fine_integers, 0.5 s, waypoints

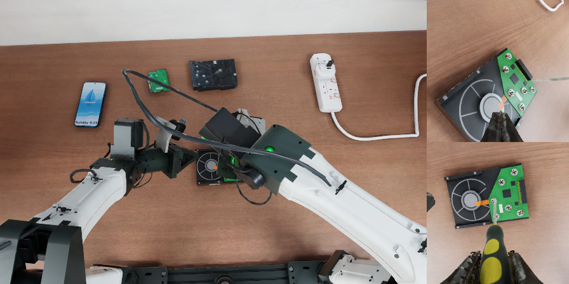R 249 -32 187, 29 6 -96, -16 -98 -11, 19. L 303 75 96, 25 -80 -54, -58 -57 58, 0. Camera 69 25 788, 36 0 -93, -4 -100 -1
24871,-3173,18711,-30139,2610,-4377,1921,30331,7532,9579,21410,-5495,6362,0

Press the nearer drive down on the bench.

25662,-950,19554,-30228,6071,-1565,0,29331,5190,5231,21407,-7064,6373,0
